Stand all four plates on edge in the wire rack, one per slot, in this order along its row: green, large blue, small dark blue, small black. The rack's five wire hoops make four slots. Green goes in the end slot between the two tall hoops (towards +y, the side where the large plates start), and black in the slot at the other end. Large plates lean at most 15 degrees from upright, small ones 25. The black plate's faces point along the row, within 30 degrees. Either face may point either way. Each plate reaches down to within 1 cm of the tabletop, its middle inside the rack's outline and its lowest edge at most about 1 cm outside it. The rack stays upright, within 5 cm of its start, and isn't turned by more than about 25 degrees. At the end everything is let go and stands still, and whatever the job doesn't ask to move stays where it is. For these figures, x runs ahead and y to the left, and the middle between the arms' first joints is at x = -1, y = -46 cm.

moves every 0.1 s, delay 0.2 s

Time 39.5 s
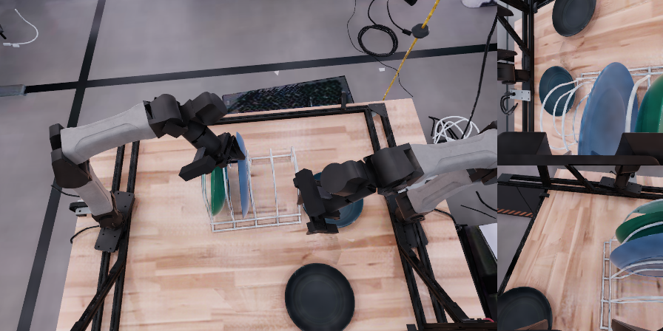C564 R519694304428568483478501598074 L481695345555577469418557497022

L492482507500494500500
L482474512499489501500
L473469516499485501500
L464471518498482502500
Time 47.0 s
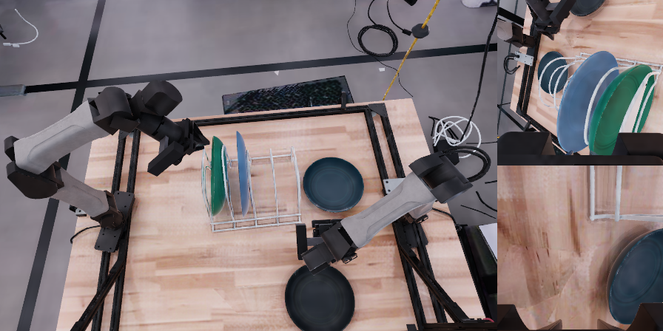C564 R551743309498590544496456590041 L460682350561578486422556472019

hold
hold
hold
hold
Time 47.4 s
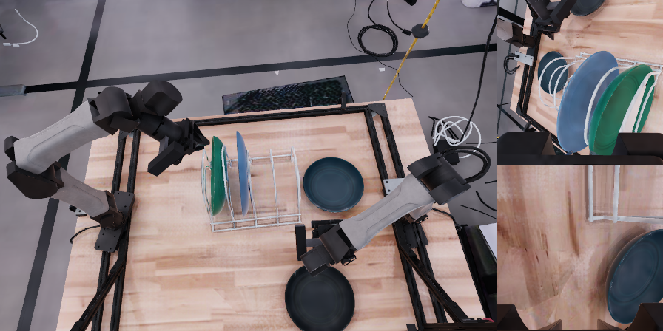C564 R550743309498589545496455589041 L460682350561578486422556472019

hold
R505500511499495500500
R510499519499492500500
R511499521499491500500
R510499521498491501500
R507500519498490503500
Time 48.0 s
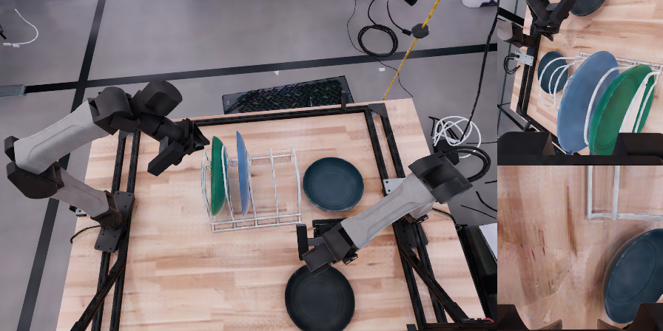C564 R552743312498589546493454588041 L460682350561578486422556472019

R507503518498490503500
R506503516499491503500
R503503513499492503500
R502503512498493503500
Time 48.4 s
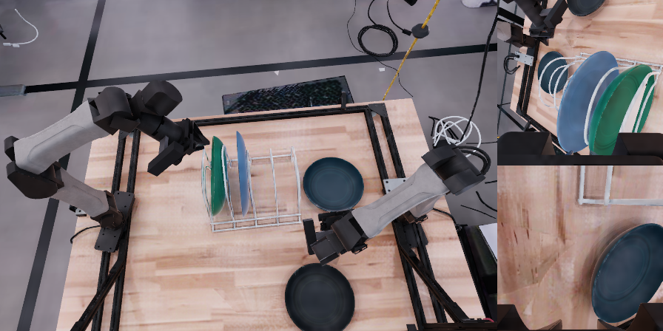C564 R556742317496589546486454588041 L460682350561578486422556472019

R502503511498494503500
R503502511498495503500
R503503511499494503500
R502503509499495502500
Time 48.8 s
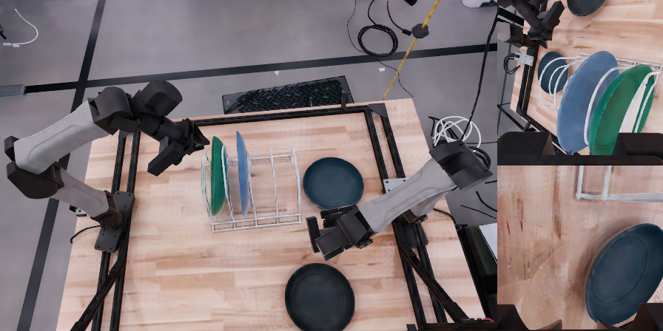C564 R557742320493589545481454587041 L460682350561578486422556472019

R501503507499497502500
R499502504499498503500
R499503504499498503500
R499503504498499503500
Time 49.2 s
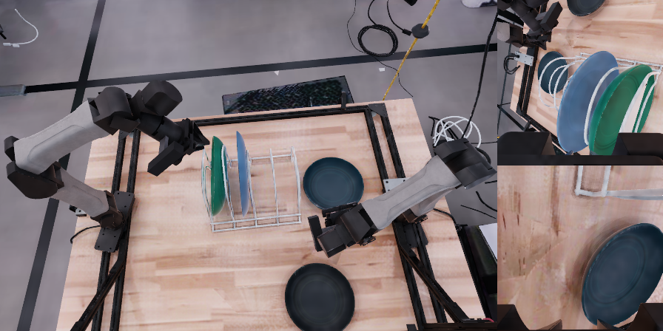C564 R558742321492589545478454586041 L460682350561578486422556472019

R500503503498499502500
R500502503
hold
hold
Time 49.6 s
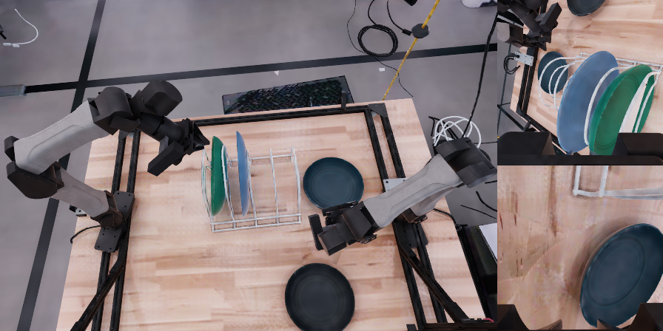C564 R558743322490589545479454586041 L460682350561578486422556472019

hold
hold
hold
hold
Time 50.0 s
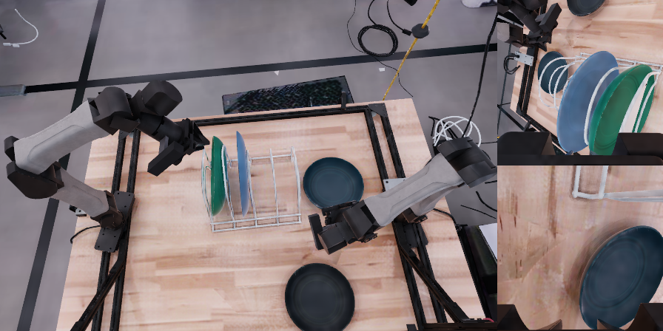C564 R558743323489589544478454586041 L460682350561578486422556472019

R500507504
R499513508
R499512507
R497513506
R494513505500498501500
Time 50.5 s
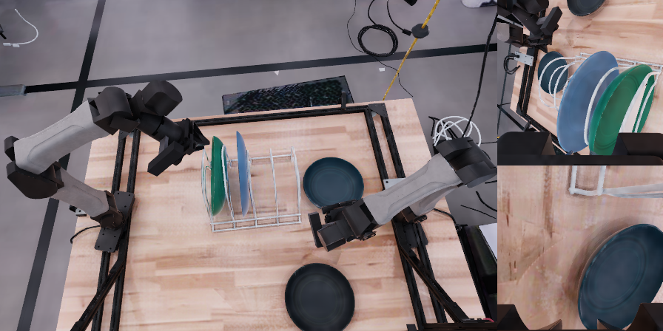C564 R558744324490589544479454587041 L460682350561578486422556472019

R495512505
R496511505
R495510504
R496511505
